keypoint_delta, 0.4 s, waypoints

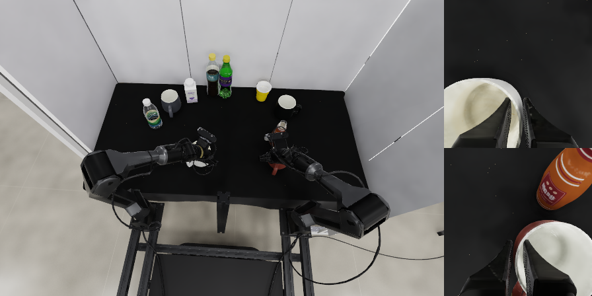R 218 849 420, -10 87 48, 98 1 18, 12. L -42 853 420, 30 88 37, 79 -2 -61, 13. Camera 934, 1 88 47, 100 -2 0

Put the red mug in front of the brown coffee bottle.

R500514501474503490525504500 L500510498516502482478501514
